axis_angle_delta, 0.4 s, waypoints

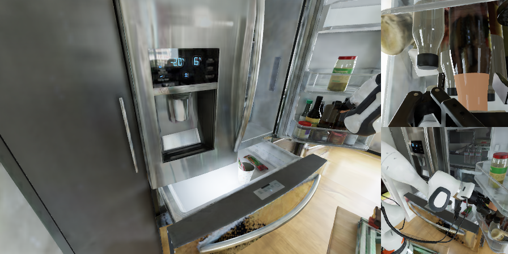R 250 -530 226, 18 -82 -55, 97 22 -2, 66. Camera 257 531 499, 66 -61 -43, -69 -73 -2

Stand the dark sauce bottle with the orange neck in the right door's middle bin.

position: 0.6 -1.1 0.5; rotation: -0.07 -0.98 0.18 1.5; gripper: 6.6
